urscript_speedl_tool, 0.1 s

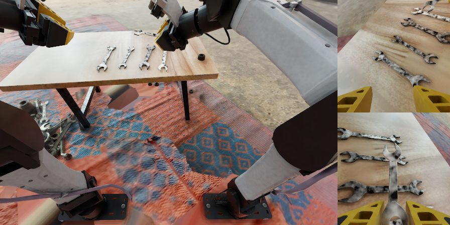R -25 181 457, -76 46 46, 27 -41 87, 20. L -259 137 401, 51 49 71, 65 31 -69, 41. Camera 554, 1 75 66, 100 -1 0

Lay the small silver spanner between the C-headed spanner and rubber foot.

speedl(in_tool([-0.061, 0.047, -0.055, -0.91, -0.50, 1.19]), a=5) # right
rq_move(255) # right
speedl(in_tool([-0.119, -0.128, -0.086, 0.47, -0.32, -0.77]), a=5) # left
rq_move(141) # left
